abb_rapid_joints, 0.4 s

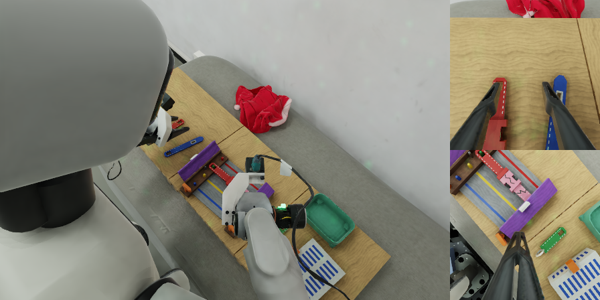R joints -29 -45 47 -37 46 -19 69, 244 -81 166, 42 39 -82, 68 -73 0, 0. L joints -3 25 -12 1 -24 7 27, 318 217 86, 83 -4 -55, -6 -100 -2, 42. Camera 22 -224 755, 40 38 -84, 69 -73 0
T_ROB_R: MoveAbsJ [-29.4,-45.4,47.0,-36.8,46.3,-19.0,69.2], vmax, fine, tool0;
T_ROB_R: g_MoveTo 0.0;
T_ROB_L: MoveAbsJ [-3.4,24.9,-11.9,1.2,-24.4,6.8,26.7], vmax, fine, tool0;
T_ROB_L: g_MoveTo 42.2;

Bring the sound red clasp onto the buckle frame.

T_ROB_L: MoveAbsJ [-7.9,38.4,-18.4,-0.3,-39.5,11.2,43.3], vmax, fine, tool0;
